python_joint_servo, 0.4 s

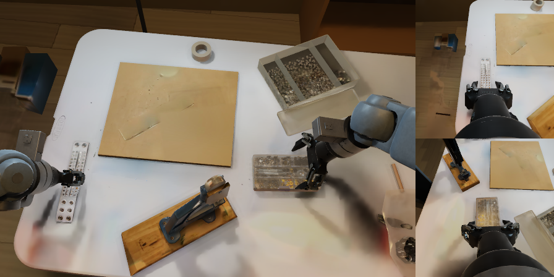R joints -133 -43 67 88 49 -6 -42, 464 -226 31, -1 34 -94, 100 4 0, 102. L joints 126 15 -66 -115 -122 28 -37, 412 351 34, 32 0 -95, -3 -100 -1, 67. Camera 121 -19 925, 43 2 -90, 5 -100 0
right.servo_j([-2.328, -0.744, 1.177, 1.540, 0.852, -0.105, -0.740])
right.gripper.move(0.102)
left.servo_j([2.202, 0.256, -1.146, -2.009, -2.130, 0.485, -0.653])
left.gripper.move(0.067)

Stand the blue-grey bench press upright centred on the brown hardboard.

right.servo_j([-2.217, -0.711, 1.198, 1.608, 0.856, -0.049, -0.864])
right.gripper.move(0.085)
left.servo_j([2.009, 0.375, -1.101, -2.157, -2.225, 0.670, -0.688])
left.gripper.move(0.085)
